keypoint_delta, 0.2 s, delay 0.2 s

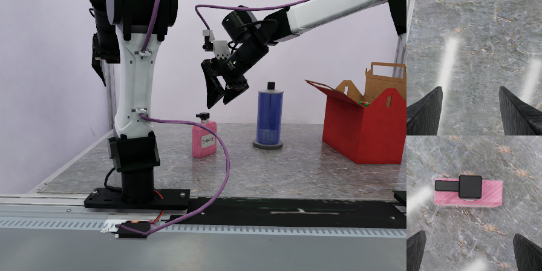R 39 130 840, -58 63 52, 65 -2 76, 68. L -235 72 820, -14 77 62, 98 1 21, 44. Camera 300, 0 26 96, 100 0 0

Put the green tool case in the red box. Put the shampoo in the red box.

R493495497496491505490494498 L500500500504500501495500499
